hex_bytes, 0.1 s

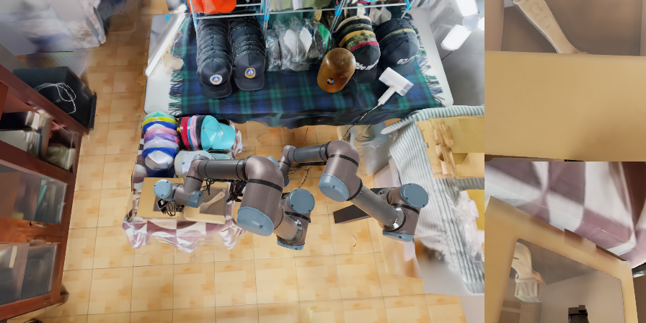R -76 1375 232, -73 43 -53, 59 -1 -81, 0. L -304 1355 225, 7 100 -1, -5 0 -100, 0. Camera 1456, 0 95 31, 100 0 0

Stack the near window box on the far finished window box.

7F6800804800800800FEB800800800800800800FFF
